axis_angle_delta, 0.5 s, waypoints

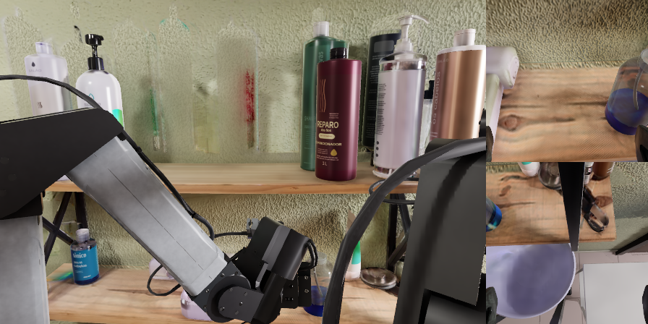R 187 -325 216, 62 -8 -78, -14 -99 -1, 98. L 290 -49 122, 91 -17 -37, -17 -99 2, 98. Camera -229 9 438, 98 -3 -19, -3 -100 -2

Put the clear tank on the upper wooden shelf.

right position: -0.3 5.2 -4.5; rotation: 0.21 0.84 -0.50 5.7
left position: -0.5 -9.7 -7.0; rotation: 0.02 -1.00 0.01 15.4
